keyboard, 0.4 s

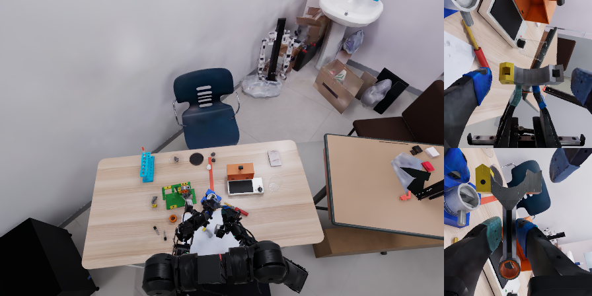R -18 1077 299, -49 19 85, 32 -87 38, 13. L -60 1065 307, 56 49 66, 32 -87 37, 75. Camera 1251, -2 87 50, 100 2 0

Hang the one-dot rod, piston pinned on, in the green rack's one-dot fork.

R> x13 L> x40
